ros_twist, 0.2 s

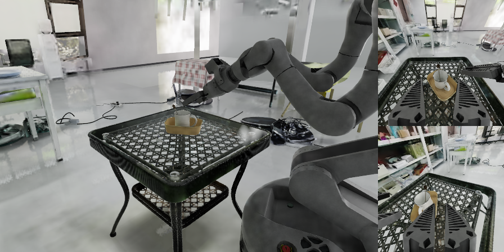R 624 -120 127, 71 31 -64, 27 -95 -16, 31. L 593 23 162, 76 -31 -57, -38 -93 0, 107. Camera 185 951 441, 40 -84 -36, -91 -42 0

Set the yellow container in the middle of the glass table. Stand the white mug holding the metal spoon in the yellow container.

finished: true
